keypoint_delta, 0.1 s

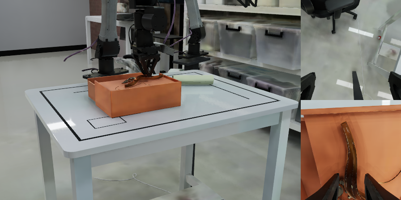R -11 251 1114, 7 100 1, 42 -2 -91, 31. L 473 51 1682, 34 89 -31, -67 -1 -74, 90. Camera 357, 0 30 95, 100 0 0

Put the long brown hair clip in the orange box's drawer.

R497513498495499511499502502 L500500500
